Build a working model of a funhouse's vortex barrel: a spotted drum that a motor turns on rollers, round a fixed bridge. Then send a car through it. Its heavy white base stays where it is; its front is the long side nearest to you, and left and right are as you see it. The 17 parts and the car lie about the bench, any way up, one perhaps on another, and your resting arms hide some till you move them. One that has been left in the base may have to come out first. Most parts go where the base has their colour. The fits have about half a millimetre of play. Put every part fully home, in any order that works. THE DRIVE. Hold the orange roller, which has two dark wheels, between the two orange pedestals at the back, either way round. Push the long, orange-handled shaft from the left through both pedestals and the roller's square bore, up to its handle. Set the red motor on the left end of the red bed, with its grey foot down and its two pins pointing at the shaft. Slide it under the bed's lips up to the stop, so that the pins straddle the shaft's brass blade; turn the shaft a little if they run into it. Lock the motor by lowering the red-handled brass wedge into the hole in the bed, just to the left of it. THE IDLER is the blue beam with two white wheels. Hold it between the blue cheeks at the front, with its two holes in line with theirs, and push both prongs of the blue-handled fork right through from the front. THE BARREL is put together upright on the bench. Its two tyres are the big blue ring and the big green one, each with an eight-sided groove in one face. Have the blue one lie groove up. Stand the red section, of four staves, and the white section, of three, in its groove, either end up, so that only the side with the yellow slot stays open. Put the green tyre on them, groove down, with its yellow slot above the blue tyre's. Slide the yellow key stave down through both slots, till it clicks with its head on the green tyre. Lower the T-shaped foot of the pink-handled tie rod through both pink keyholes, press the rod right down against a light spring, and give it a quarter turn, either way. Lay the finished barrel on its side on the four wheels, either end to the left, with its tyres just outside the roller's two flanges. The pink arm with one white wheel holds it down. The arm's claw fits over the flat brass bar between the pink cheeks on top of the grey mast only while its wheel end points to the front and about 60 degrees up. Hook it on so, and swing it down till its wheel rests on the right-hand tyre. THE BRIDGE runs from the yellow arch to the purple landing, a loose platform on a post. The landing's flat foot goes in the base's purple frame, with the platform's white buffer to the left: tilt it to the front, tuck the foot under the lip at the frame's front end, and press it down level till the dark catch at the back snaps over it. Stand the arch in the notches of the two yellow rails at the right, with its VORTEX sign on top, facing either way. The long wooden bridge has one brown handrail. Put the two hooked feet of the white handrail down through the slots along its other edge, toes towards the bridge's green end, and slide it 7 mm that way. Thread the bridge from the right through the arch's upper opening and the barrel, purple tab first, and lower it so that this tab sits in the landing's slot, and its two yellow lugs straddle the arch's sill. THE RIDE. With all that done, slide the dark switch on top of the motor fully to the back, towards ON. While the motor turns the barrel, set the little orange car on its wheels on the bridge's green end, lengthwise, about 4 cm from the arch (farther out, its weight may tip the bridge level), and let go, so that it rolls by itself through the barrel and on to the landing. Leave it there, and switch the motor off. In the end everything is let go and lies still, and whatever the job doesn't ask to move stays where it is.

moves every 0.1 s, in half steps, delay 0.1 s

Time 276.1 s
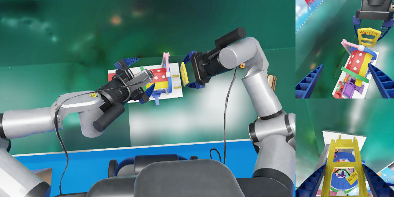C581 R538731310456590498517506402084e595669251 L498698304552563558555527421102e401637245

R481510494485512512490
R486516497491506507490
R488510497
R490502497
R492500497
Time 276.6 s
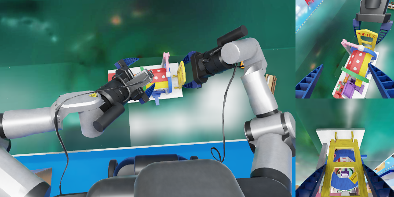C581 R536733310451587494510499401084e592670252 L498698304552563558555527421102e401637245

R492500497
R492500497
R492500497
R494500497
R496500498
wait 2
R496504500
R496508500
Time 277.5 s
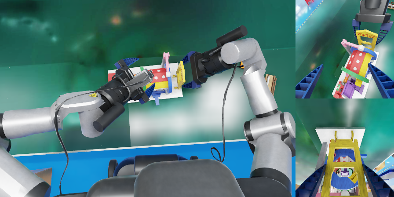C581 R535733309451587494511499401084e592670252 L498698304552563558555527421102e401637245

R498510498500498502490
R498512498
R498512498
R500512498
R500512498
